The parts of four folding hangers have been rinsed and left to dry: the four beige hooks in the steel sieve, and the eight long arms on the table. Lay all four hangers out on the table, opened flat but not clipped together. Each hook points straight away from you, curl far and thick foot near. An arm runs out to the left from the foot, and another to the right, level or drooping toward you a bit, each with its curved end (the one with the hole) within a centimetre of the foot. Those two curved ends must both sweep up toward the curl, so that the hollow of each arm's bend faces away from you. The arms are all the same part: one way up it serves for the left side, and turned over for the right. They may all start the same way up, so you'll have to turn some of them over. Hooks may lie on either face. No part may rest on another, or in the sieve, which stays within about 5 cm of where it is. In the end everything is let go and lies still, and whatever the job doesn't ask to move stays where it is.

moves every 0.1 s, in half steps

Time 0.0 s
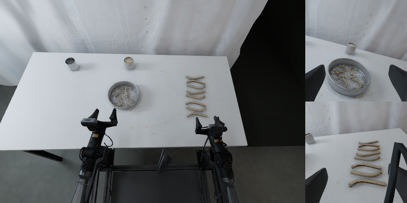C562 R567712335487524596599509511100 L434702343515509599594469489099

R501498501497500494460 L505496506492502494460
R501494504496500490460 L509492510482502489460
R504488513487498477460 L521486524463504477460
R508480520480496466460 L532480536449504468461
R511478530478494458469 L537484547440500463474
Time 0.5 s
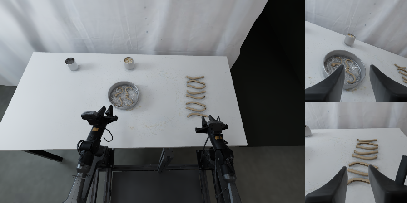C562 R567710337488533594599498513030 L437700347518527594590457495033

R514480539475492455487 L538490554435496461490
R518486546474490451500 L538504560432490464500
R519490550473488452500 L538512566432484467500
R521498556471484453500 L535524568432480473500
R521504559471484456500 L533532570433476477500
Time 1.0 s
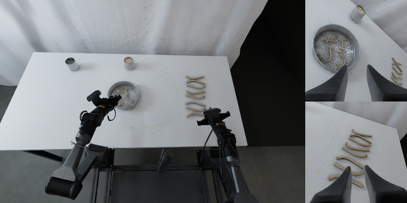C562 R571708346495553585593471524023 L445701359522563574577442527028

R522512563471480456500 L533546570433474480500
R522516566471480462500 L533554570431470484500
R526526571469478460500 L532568568433466488500
R529532571468476462500 L531576564434464492500
R532542571468476464500 L528586558436462498500
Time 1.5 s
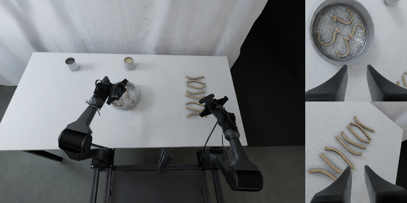C562 R575712360499570571578456545023 L452715374516590541561459568028

R533550570468474464500 L524596554438460503500
R535558565468472467500 L522606545440456508500
R535562563470472470500 L519614539441456513500
R530552545477478478500 L514596525453464513500
R524540532482484484500 L508576512464472514500
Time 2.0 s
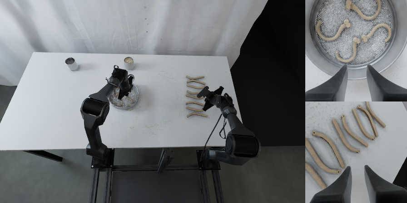C562 R580724373502583556559454566023 L457736383504600507540492591028

R515522516489490491500 L501540501478484509500
R510510508495496494500 L500516497488492505500
R507506502 L500504497496496504500
R507504502
R506504500
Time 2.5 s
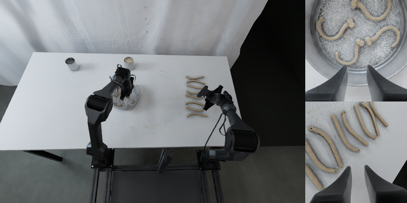C562 R581725374503584554556454569023 L457739384501600501535499594028

R504504502 L499502496
R504502502 L499502496
R504500502
hold
hold
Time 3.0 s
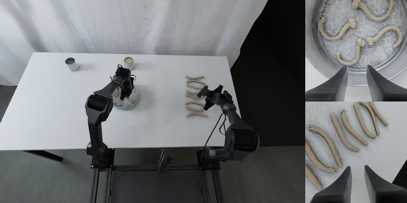C562 R582726374504585553556454569023 L457739383500600500535500594028

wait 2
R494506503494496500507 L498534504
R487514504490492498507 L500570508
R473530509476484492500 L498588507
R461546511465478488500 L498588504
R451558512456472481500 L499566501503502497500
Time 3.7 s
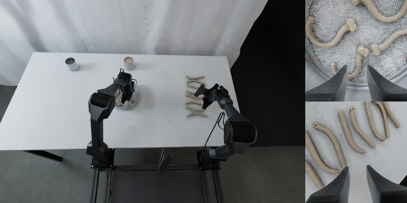C562 R578731376504591541548463579029 L456752383499600498534502594028

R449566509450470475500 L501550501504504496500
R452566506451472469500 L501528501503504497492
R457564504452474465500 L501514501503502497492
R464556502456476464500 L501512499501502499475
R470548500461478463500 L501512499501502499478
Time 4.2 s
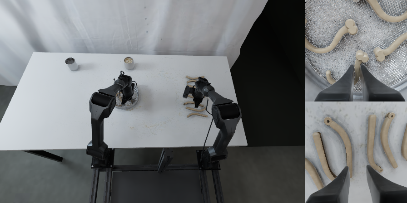C562 R570743379517598514528482594029 L456755384500600500535501594008

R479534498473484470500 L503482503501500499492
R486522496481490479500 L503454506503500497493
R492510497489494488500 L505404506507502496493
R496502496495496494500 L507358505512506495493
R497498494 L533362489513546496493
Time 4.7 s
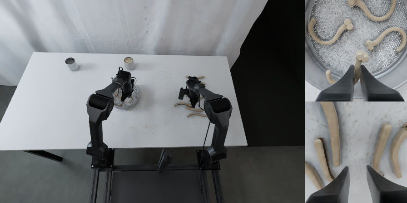C562 R567748379530595503519491598029 L457746385501600502536498593007

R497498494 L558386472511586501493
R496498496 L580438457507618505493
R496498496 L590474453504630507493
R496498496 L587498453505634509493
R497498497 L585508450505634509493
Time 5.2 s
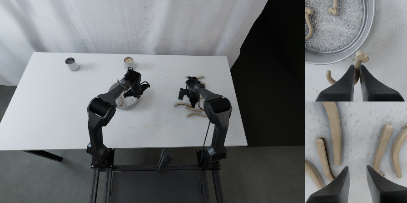C562 R567748379530595502518492598029 L474734377503600504593496536007

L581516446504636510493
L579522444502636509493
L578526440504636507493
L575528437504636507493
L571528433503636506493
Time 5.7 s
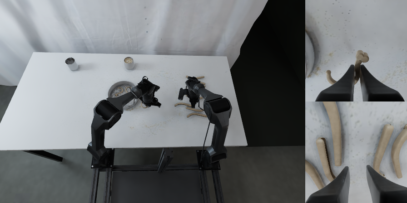C562 R567748379531595502518492598029 L491739364502600502583500444007

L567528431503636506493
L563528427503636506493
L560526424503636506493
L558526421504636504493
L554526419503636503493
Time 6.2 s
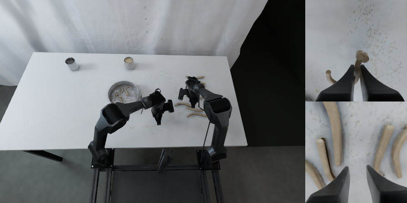C562 R567748379531595502518492598029 L503744350500600501511501401007

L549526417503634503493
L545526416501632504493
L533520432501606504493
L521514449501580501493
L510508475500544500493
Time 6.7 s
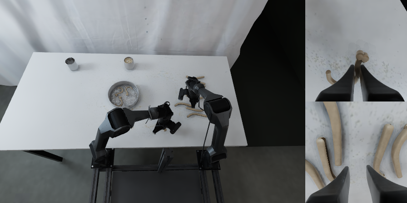C562 R567748379531595502518492598029 L512749333499600500432499427007

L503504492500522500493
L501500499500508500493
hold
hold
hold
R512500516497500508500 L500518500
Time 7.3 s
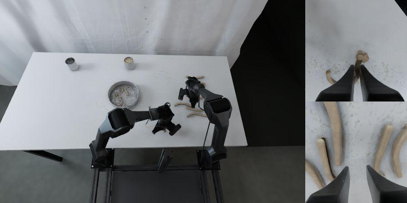C562 R567748379530595502518492598029 L512750332499600500428499431007

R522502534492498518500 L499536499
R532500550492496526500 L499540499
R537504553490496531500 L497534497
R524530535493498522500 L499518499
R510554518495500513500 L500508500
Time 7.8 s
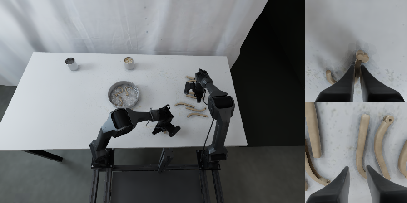C562 R573748387517598499516498599029 L512755332499600500428499431007

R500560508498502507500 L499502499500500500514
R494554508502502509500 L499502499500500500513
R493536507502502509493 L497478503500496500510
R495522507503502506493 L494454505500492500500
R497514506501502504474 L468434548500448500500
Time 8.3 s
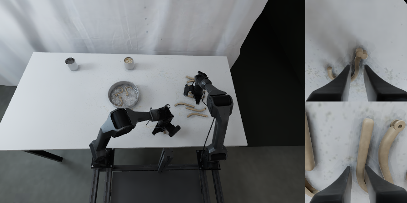C562 R573755387515599498515499599018 L511753333499600500429499429019

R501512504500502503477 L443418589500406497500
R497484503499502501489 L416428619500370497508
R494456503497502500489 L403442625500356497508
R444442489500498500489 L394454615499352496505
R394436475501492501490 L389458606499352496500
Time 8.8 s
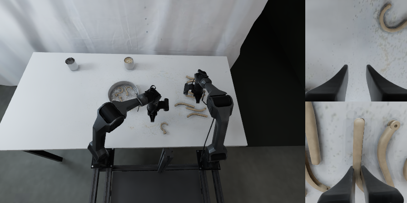C562 R569750386516599497515500599013 L493743356498600500509501400027

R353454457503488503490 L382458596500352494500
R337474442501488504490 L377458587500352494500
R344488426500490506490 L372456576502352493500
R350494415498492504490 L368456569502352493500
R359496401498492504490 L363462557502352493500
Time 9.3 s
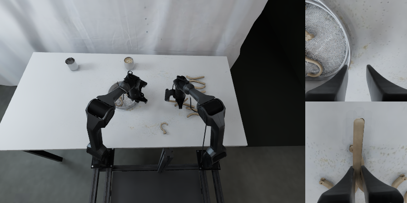C562 R538745373515599500504500600012 L466737373498600500590501457027

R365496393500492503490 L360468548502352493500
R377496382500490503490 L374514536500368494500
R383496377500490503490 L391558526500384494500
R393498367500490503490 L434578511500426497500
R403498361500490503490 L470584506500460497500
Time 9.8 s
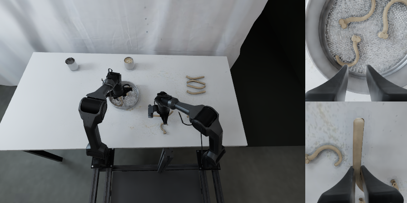C562 R514745347515599501493500600012 L443744379499600499595501532027

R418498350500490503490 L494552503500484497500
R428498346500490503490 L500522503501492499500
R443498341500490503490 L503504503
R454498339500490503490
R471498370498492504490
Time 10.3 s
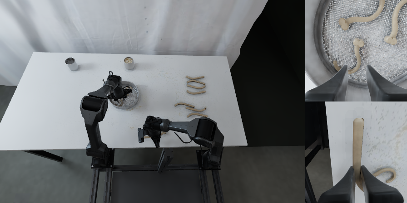C562 R502745315517599502483501599012 L443749379499600499593501536027

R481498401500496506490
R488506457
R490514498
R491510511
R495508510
